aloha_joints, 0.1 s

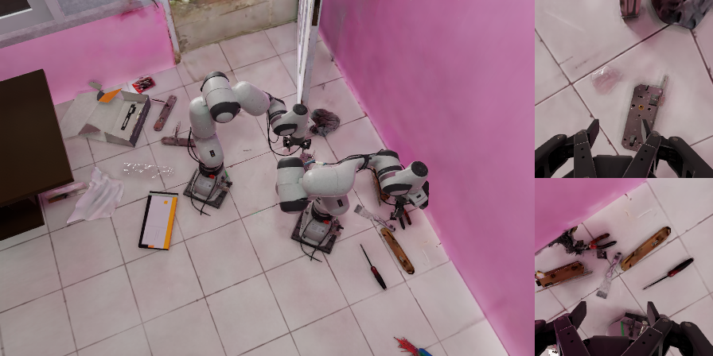R joints -47 -53 -26 -156 -21 105 19, 63 -592 313, -1 0 -100, -98 -21 1, 89. L joints -45 1 -8 -149 -4 150 -66, 262 -53 116, -2 -2 -100, 28 -96 1, 66. Camera -909 -379 2214, 41 17 -90, 39 -92 1
[-0.789, 0.009, -0.134, -2.601, -0.074, 2.612, -1.156, 0.74, -0.815, -0.918, -0.456, -2.724, -0.372, 1.832, 0.339, 1.00]

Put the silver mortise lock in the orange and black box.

[-0.973, 0.140, -0.066, -2.512, 0.011, 2.648, -1.151, 0.74, -0.815, -0.918, -0.456, -2.724, -0.372, 1.832, 0.339, 1.00]
